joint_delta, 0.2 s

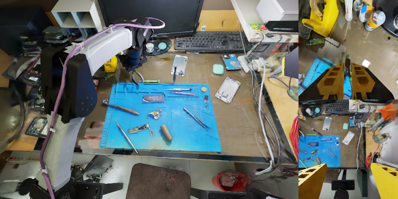R joints -14 77 99 -84 -7 -12, 272 -319 323, 49 0 -87, 0 -100 0, 93. L joints -22 141 126 -63 -18 -52, 506 118 61, 30 21 -93, 53 -85 -2, 11. Camera 61 -6 552, 49 6 -87, 6 -100 -4

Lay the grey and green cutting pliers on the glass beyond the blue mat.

L540536558580570791489
